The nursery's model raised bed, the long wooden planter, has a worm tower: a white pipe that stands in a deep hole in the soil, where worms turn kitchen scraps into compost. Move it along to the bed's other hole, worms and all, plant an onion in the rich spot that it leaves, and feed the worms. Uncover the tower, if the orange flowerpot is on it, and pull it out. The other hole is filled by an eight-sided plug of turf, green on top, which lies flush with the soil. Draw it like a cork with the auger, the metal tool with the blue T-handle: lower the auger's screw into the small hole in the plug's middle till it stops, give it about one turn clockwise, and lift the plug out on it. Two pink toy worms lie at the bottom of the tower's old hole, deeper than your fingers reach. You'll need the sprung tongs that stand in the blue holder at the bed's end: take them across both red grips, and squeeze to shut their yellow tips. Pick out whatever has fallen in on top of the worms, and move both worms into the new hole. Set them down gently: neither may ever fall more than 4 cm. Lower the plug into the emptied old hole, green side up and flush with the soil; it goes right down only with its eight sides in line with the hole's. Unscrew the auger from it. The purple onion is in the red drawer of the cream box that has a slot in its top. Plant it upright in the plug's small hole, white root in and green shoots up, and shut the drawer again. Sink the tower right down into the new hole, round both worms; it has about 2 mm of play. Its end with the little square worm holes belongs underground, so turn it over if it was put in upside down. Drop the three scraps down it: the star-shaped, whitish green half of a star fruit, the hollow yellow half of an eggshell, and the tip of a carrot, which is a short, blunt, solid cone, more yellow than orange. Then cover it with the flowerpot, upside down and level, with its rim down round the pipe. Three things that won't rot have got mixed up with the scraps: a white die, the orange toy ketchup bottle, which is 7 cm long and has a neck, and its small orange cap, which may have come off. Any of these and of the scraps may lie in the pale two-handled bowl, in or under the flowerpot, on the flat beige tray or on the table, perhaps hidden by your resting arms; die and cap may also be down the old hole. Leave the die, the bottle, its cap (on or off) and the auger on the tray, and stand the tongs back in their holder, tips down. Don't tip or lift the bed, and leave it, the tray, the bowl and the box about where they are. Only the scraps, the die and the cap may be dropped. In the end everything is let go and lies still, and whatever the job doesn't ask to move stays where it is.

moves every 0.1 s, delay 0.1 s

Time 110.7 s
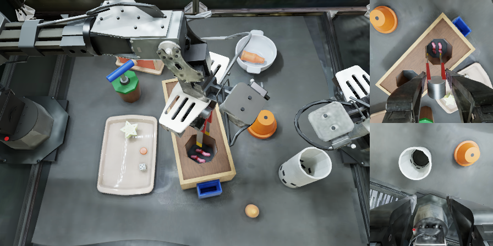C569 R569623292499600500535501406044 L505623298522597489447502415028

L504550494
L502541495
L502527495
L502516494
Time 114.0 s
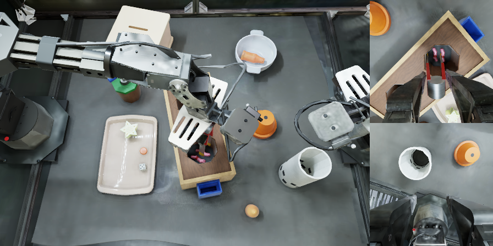C569 R569623292499600500535501406044 L507639297522597489448502415028

hold
hold
hold
L501500499500500500504
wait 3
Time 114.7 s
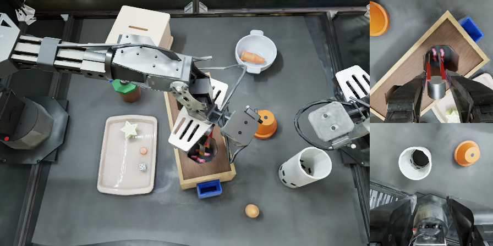C569 R569623292499600500535501406044 L507640296521597489447502415026

L501498500
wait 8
L498501498500503500500
L498500497501506499500
L497501497501505499500
L497500497
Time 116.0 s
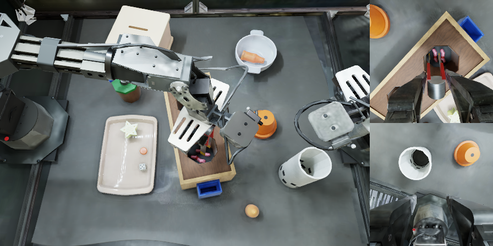C569 R569623292499600500535501406044 L507640296522597489444503417025

L497505500
L497508501
L497511501
L498512501
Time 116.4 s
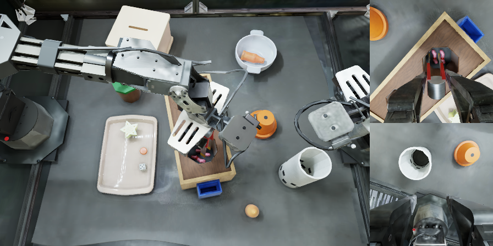C569 R569623292499600500535501406044 L507641296522597489443504418025

L496514501
L497514501
L497510501
L497507501
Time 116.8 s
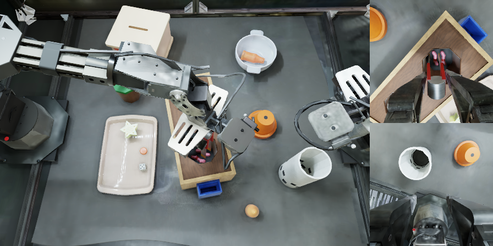C569 R569623292499600500535501406044 L507644296523597489443504418025

L496506501
L496505501
L496505501
L496505501
L497504501
L497504501
L497503501
L497503501
L497504501
L497504501
L497503501
hold
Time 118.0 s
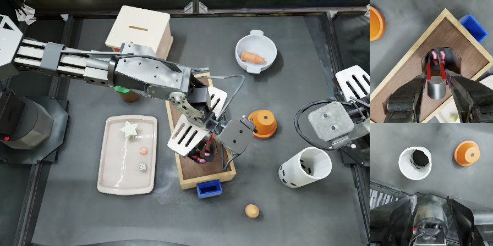C569 R569623292499600500535501406044 L507646296522597489443504418025

hold
hold
L499501500500500501490
hold
L499501500500500501487
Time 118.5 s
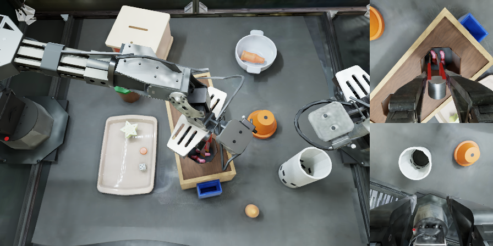C569 R569623292499600500535501406044 L506646295522597489443503418023

L500500501500500500488
L501500501500500500488
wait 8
L500490501
L501480502
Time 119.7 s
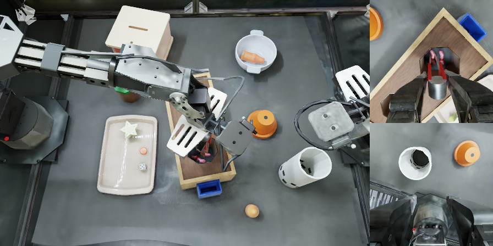C569 R569623292499600500535501406044 L506646295521597489442503418022

L501460501
L503445502500499500490
L502437501
L501438503500498500490
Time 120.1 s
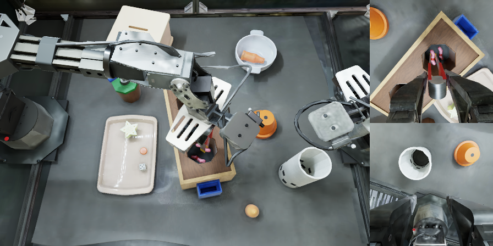C569 R569623292499600500535501406044 L506634295519598489442503419022

L498456513500495500490
L493471523500492500490
L488485544499485500490
L483488557499481498490
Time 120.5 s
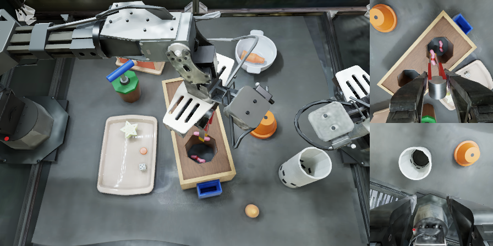C569 R569623292499600500535501406044 L505622300518598490446502416022

L481490559500481497490
L481493553500483497490
L487509531500489498490
L492522516500493498490
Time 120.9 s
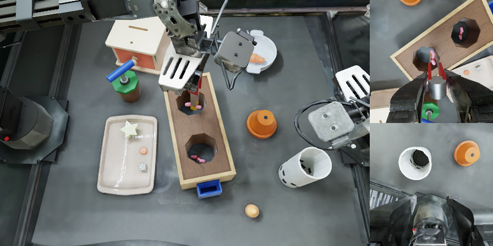C569 R569623292499600500535501406044 L501622320520598494464502407022

L496534504500497498490
L497540499
L497534499
L498526499
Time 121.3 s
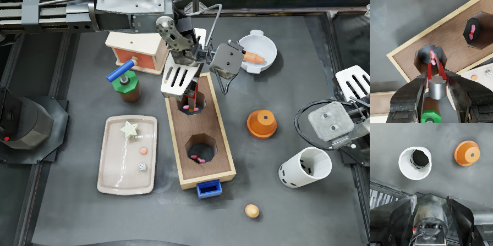C569 R569623292499600500535501406044 L499636323520598495468502405022

L499513499
L498504500
hold
L499498499
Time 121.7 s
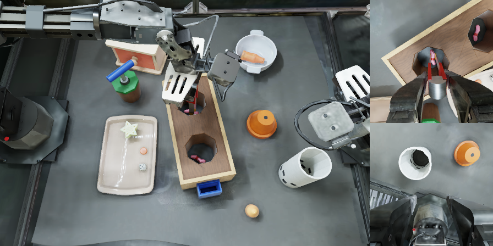C569 R569623292499600500535501406044 L499641323521598495468502405022

L499498498
L499498498
L498498499
L499498498
L498498499
L499497498
L499497499
L498498499
L498498499
L499497499
L499498499
L498501498
L498502497499499500490
L498502497
L499501497
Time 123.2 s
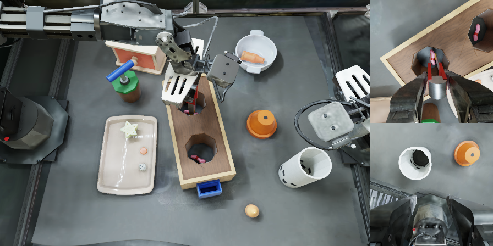C569 R569623292499600500535501406044 L499642323521598495468502405022

L499503498
L499508499
L499510498
L499510499
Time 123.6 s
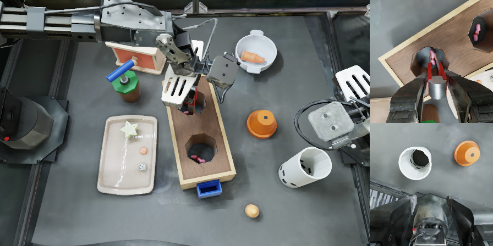C569 R569623292499600500535501406044 L499643323521598495468502405022

L499508499
L499505499
L499503499
L499502499
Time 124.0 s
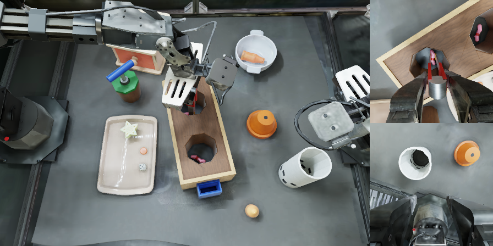C569 R569623292499600500535501406044 L499645323521598495469502405022

L499503499
L499502498
L500502499
L500502500
L499502499
L499502499
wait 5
L500500499500500500514
hold
L500499500500500500496
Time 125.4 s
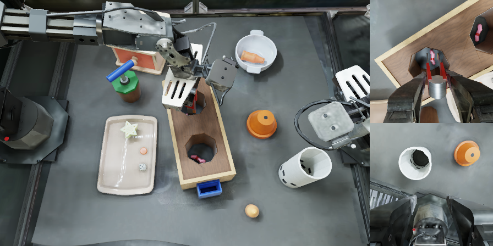C569 R569623292499600500535501406044 L499645322521598495469502405030

L500500500500500500488
L500500500500500500492
hold
hold
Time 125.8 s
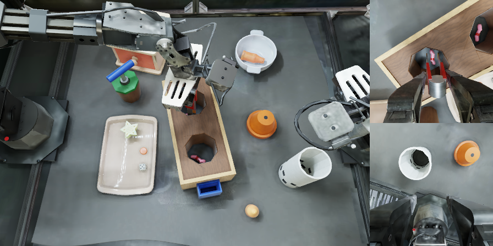C569 R569623292499600500535501406044 L499645322521598495469502405026

hold
L499500500500500500507
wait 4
L500489500
L500478500
L501456501
L503440501
L503432500500501498500
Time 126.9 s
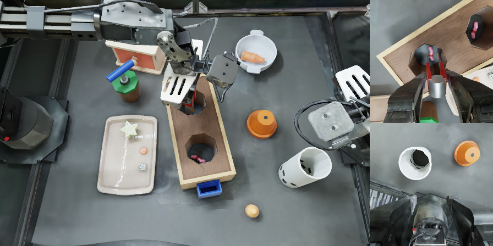C569 R569623292499600500535501406044 L498639322518598494468500405026

L502432500
L503450487500507498500
L505467474500514498500
L509483452499525498500
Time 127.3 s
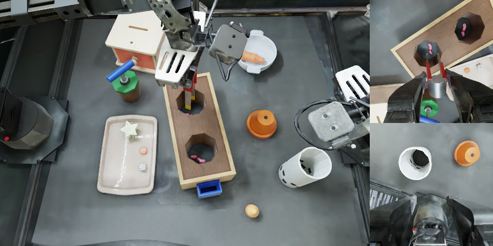C569 R569623292499600500535501406044 L499621321519598493465500406026

L511492435499533499500
L511497434499533499500
L510498438500530499500
L507510459500520499500
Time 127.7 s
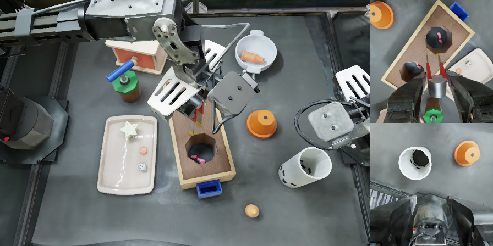C569 R569623292499600500535501406044 L501619300516598487433500425026

L505521476500512499500
L504537491500505499500
L502548497
L501543499
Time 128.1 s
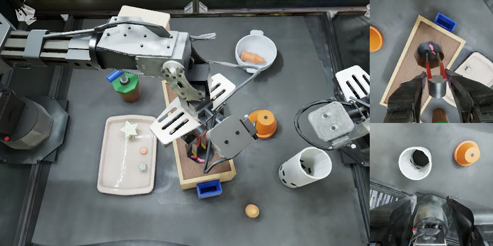C569 R569623292499600500535501406044 L503628291514598485424501436026

L501533499
L500519499
L500508499
L500502499
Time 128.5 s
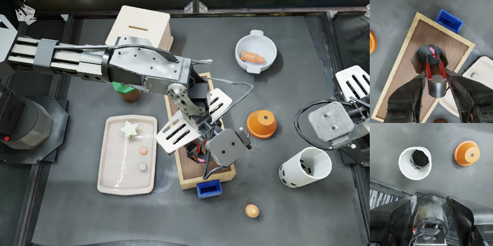C569 R569623292499600500535501406044 L503638292515598485424501436026

hold
hold
hold
L500502497499499501500
L499501495499496501500
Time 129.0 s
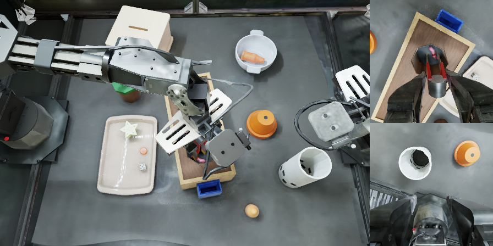C569 R569623292499600500535501406044 L503639291514598485423501436026

L499502496499496501500
L500500496
L500505498
L500510499
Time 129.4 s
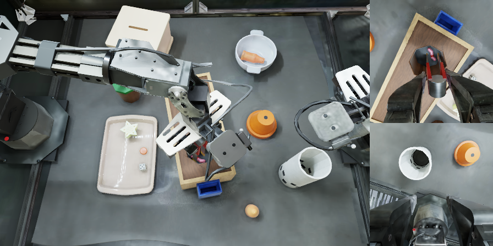C569 R569623292499600500535501406044 L503639291514598484425500434026

L500512499
L500513500
L500512499
L500512499
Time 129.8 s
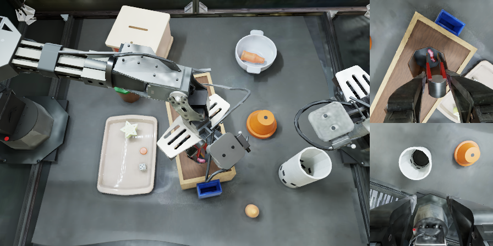C569 R569623292499600500535501406044 L503643291514598484426500433026

L500507499
L499503499
hold
hold
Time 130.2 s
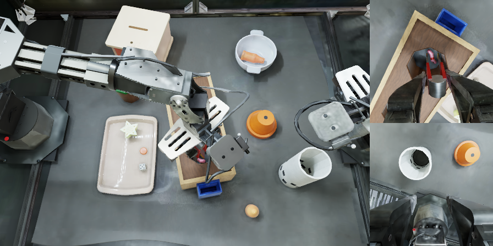C569 R569623292499600500535501406044 L503645291514598484426500433026

hold
L500500499500500500490
hold
L500500500500500500486
L500500500500500500488
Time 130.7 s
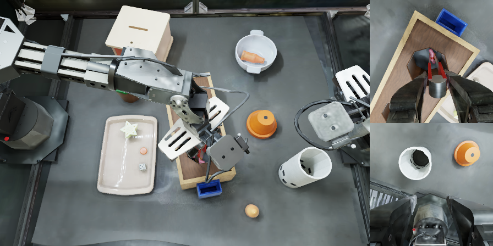C569 R569623292499600500535501406044 L503645290514598484426500433022

L500500500500500500489
L500501499500500500489
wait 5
L500488499
L500476500
L500454499
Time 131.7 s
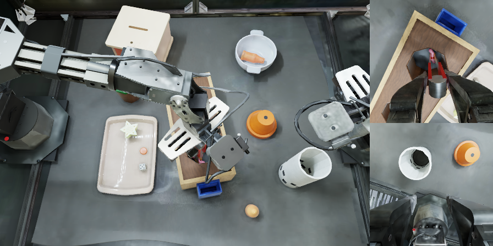C569 R569623292499600500535501406044 L502645290514598484426499433022

L502436501
L502431503
L501432505500498497490
L498451522500493498490
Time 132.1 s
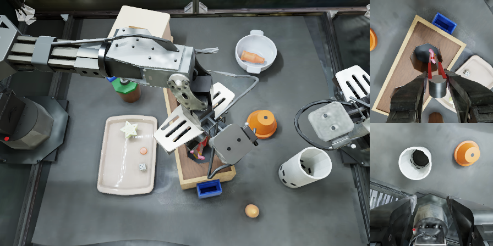C569 R569623292499600500535501406044 L503628290512598484425499433022

L496470537500488498490
L496482563500480498490
L494485580500475498490
L493489582501475498490
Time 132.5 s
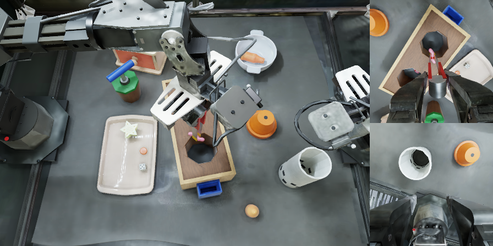C569 R569623292499600500535501406044 L502621302515598486435499424022

L492492576501476498490
L494505551501483498490
L495516532500489498490
L497532515500495499490
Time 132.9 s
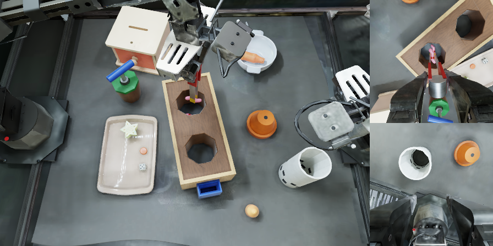C569 R569623292499600500535501406044 L501623325518598491456499410022

L498541507500497499490
L498536506
L498529506
L499515505
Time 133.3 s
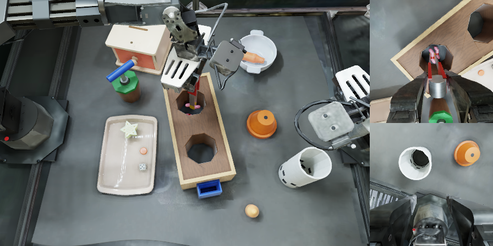C569 R569623292499600500535501406044 L500637326518598491458499409022

L500504505
L499499505
L499498505
L499498505
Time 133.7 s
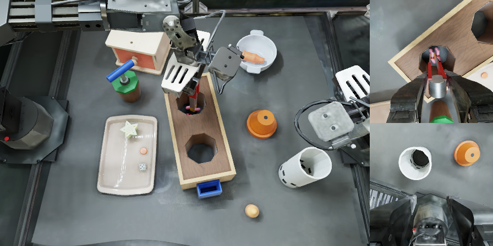C569 R569623292499600500535501406044 L500640326519598491458500409022

L499498505
L499498505
L499497505
L499497506
L499497505
L499497505
L500496505
L500496505
L499496507500495499490
L498496509500491499490
L497497509500492499490
L498495509501495499490
L498496508501497498490
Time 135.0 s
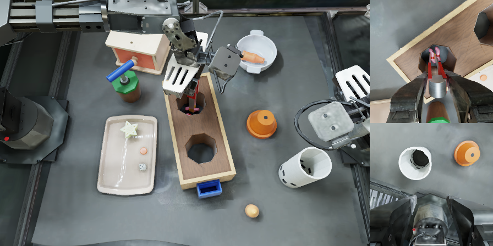C569 R569623292499600500535501406044 L500642327518598492463499407022

L499498508501497498490
L499500506501497498490
L500501506500497498490
L500503505
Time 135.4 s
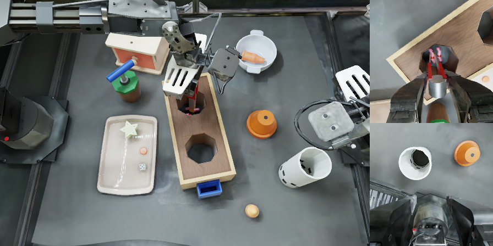C569 R569623292499600500535501406044 L500644327519598493464500407022

L499502505
L499500506
L500496505
L499496506
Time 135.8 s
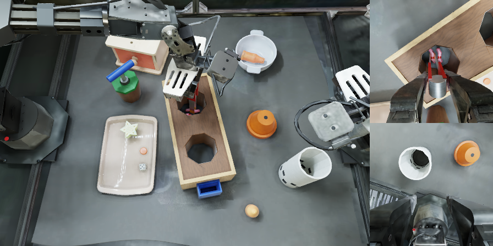C569 R569623292499600500535501406044 L500645327520598492464500407022

L500496505
L500496505
L499496506
L499496506
L499496506
L500496505
L499498505
L499496505
L499497505
L499496505
L499496506
L499496505
L499497506
L500497504
L500497502
L500497502
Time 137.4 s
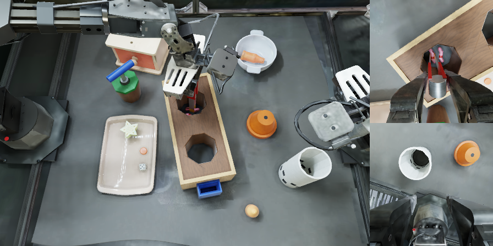C569 R569623292499600500535501406044 L500645328520598492465500406022

L500497501
L501497500
L500497501
L500497501
L500497501
L500497501
L500497501
L500497501
L500497501
L500497501
L501496500
L500497501
L500497501
L500497500
L500497501
L500497501501500500509
L501497501
L500497500
L501497500
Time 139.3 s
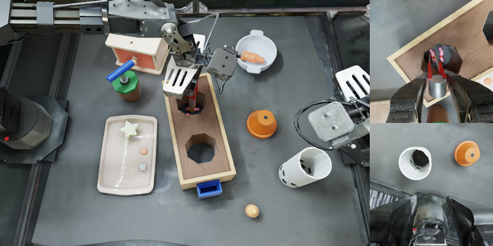C569 R569623292499600500535501406045 L499645329520598493466500406022

L501496500
L501497499
L500497500
L501497500
L500497499
L500497500
L500498499
L500497499
L500497500
L501497499
L500497499
L501497499
L501497499
L500497500
L501497499
L500497500
L501497499
L500497499
L501494499
L501489500
L501484500
L502479501
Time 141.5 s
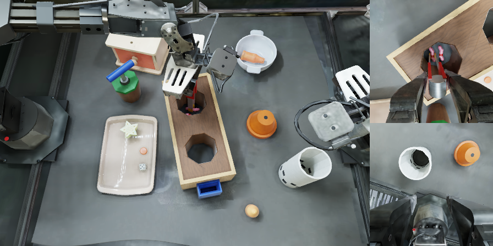C569 R569623292499600500535501406045 L499645329519598493466500406023

L504482500
L503487500
L503492500
L503492500
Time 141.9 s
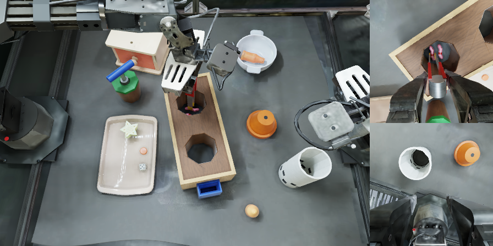C569 R569623292499600500535501406045 L499642329519598493466500406023

L503492500
L503493500
L503492500
L503493500
L503495500
L503494500
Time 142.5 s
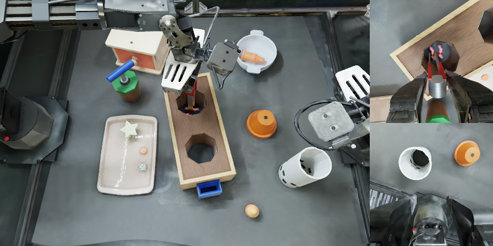C569 R569623292499600500535501406045 L499641329519598493466500406023

L502496500
L502496500
L502496500
L502496500
L502496500
L502496500
L501497499
L501498499
L501498499
L501498499
L501498499
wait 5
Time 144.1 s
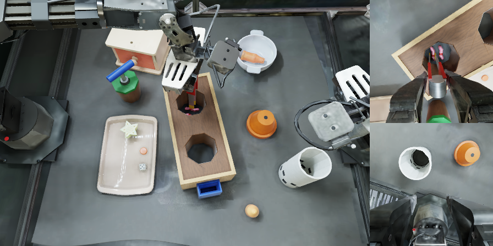C569 R569623292499600500535501406045 L499640329520598493466501406023

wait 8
L500490500500500500506
L500480500
L500462501
L500451500
L500452497500502500500
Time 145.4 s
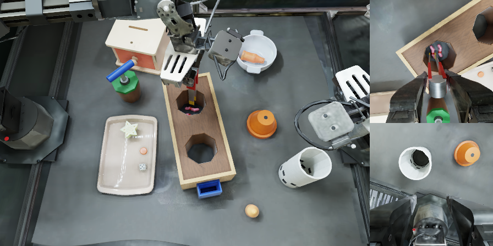C569 R569623292499600500535501406045 L500631329520598493466500406023

L501459491500505500500
L504476474500513500500
L507491459500521501500
L511502441500529501500
